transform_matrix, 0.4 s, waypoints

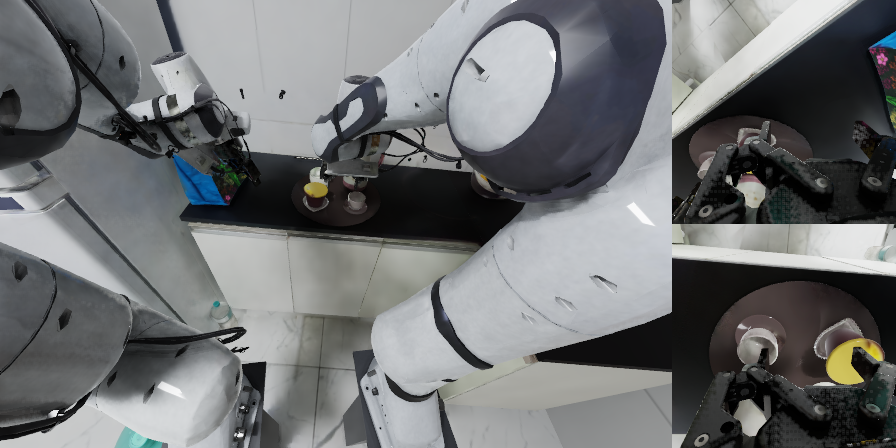R 520 -127 140, 18 0 -98, 7 100 1, 88. L 532 171 171, 22 -22 -95, 71 71 0, 88. Camera -114 8 611, 69 -14 -71, -13 -99 7
right matrix: -0.980 0.075 0.184 0.520 0.076 0.997 0.001 -0.127 -0.184 0.015 -0.983 0.140; gripper: 0.088
left matrix: -0.672 0.708 0.217 0.532 0.673 0.706 -0.220 0.171 -0.309 -0.002 -0.951 0.171; gripper: 0.088

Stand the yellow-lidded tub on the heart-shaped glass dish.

right matrix: -0.941 -0.026 0.337 0.493 -0.019 1.000 0.023 -0.206 -0.338 0.015 -0.941 0.166
